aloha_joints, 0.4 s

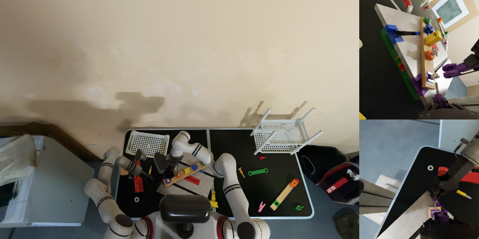R joints 95 109 -112 -43 -94 -94 124, 277 93 199, -26 26 -93, 90 43 -13, 14. L joints -38 -89 110 39 73 98 -122, 249 149 115, -33 -72 -61, -63 -31 71, 13. Camera -12 21 1329, 50 0 -87, 0 -100 0
[-0.663, -1.549, 1.928, 0.679, 1.274, 1.707, -2.135, 0.21, 1.656, 1.896, -1.963, -0.749, -1.638, -1.636, 2.170, 0.22]

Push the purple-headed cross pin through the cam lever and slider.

[-0.663, -1.549, 1.928, 0.679, 1.274, 1.707, -2.135, 0.00, 1.663, 1.916, -1.969, -0.701, -1.642, -1.630, 2.133, 0.00]
